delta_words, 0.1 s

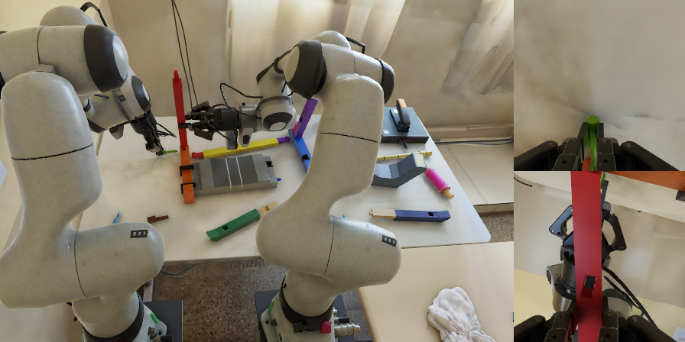R -178 751 872, -98 -2 -19, 18 25 -95, 26. L -269 893 883, 25 97 5, -19 0 98, 13. Camera 922, 5 74 67, 100 -7 0

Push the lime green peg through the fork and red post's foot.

R right 1 down 1 near 2 tipright 1 close 26 L tipaway 0 close 13
